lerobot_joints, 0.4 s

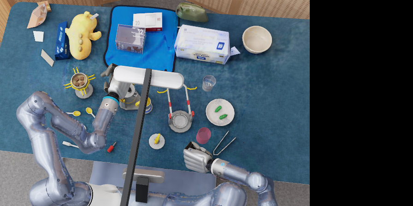R joints -20 -96 66 -117 95 50 49, 231 -191 65, 34 -30 -89, 0 95 -32, 30, tips -16 99 118, -32 127 137, -27 82 75, -44 82 67, -61 88 57. L joints -67 -82 -15 -122 13 89 121, 444 174 180, 20 28 -94, 83 -56 1, 29, tips 32 94 114, 58 124 134, 54 83 87, 90 89 99, 80 91 59. Camera -82 -48 1505, 32 3 -95, 11 -99 0
{"right_j1.pos": -19.6, "right_j2.pos": -96.5, "right_j3.pos": 66.2, "right_j4.pos": -116.6, "right_j5.pos": 95.2, "right_j6.pos": 49.7, "right_j7.pos": 49.2, "right_grip.pos": 28, "right_thumb_x.pos": -16.1, "right_thumb_y.pos": 99.3, "right_thumb_z.pos": 118.2, "right_index_x.pos": -32.2, "right_index_y.pos": 127.2, "right_index_z.pos": 137.3, "right_middle_x.pos": -27.0, "right_middle_y.pos": 81.7, "right_middle_z.pos": 74.6, "right_ring_x.pos": -44.1, "right_ring_y.pos": 82.4, "right_ring_z.pos": 67.5, "right_little_x.pos": -60.5, "right_little_y.pos": 87.9, "right_little_z.pos": 56.7, "left_j1.pos": -66.9, "left_j2.pos": -82.4, "left_j3.pos": -14.8, "left_j4.pos": -121.7, "left_j5.pos": 13.4, "left_j6.pos": 89.0, "left_j7.pos": 120.6, "left_grip.pos": 27, "left_thumb_x.pos": 32.0, "left_thumb_y.pos": 93.5, "left_thumb_z.pos": 114.2, "left_index_x.pos": 58.5, "left_index_y.pos": 123.9, "left_index_z.pos": 134.0, "left_middle_x.pos": 54.2, "left_middle_y.pos": 82.8, "left_middle_z.pos": 86.7, "left_ring_x.pos": 90.1, "left_ring_y.pos": 89.1, "left_ring_z.pos": 99.4, "left_little_x.pos": 80.3, "left_little_y.pos": 90.8, "left_little_z.pos": 58.9}

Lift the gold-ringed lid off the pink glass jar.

{"right_j1.pos": -19.7, "right_j2.pos": -96.9, "right_j3.pos": 65.9, "right_j4.pos": -115.7, "right_j5.pos": 95.5, "right_j6.pos": 49.7, "right_j7.pos": 48.3, "right_grip.pos": 0, "right_thumb_x.pos": -16.2, "right_thumb_y.pos": 99.1, "right_thumb_z.pos": 118.4, "right_index_x.pos": -32.2, "right_index_y.pos": 127.2, "right_index_z.pos": 137.3, "right_middle_x.pos": -27.0, "right_middle_y.pos": 81.7, "right_middle_z.pos": 74.5, "right_ring_x.pos": -44.1, "right_ring_y.pos": 82.4, "right_ring_z.pos": 67.5, "right_little_x.pos": -60.5, "right_little_y.pos": 87.9, "right_little_z.pos": 56.7, "left_j1.pos": -66.9, "left_j2.pos": -82.4, "left_j3.pos": -14.8, "left_j4.pos": -121.7, "left_j5.pos": 13.4, "left_j6.pos": 89.0, "left_j7.pos": 120.6, "left_grip.pos": 32, "left_thumb_x.pos": 31.8, "left_thumb_y.pos": 93.7, "left_thumb_z.pos": 113.9, "left_index_x.pos": 58.5, "left_index_y.pos": 123.1, "left_index_z.pos": 133.8, "left_middle_x.pos": 54.2, "left_middle_y.pos": 82.8, "left_middle_z.pos": 86.7, "left_ring_x.pos": 90.1, "left_ring_y.pos": 89.1, "left_ring_z.pos": 99.4, "left_little_x.pos": 80.3, "left_little_y.pos": 90.8, "left_little_z.pos": 58.9}
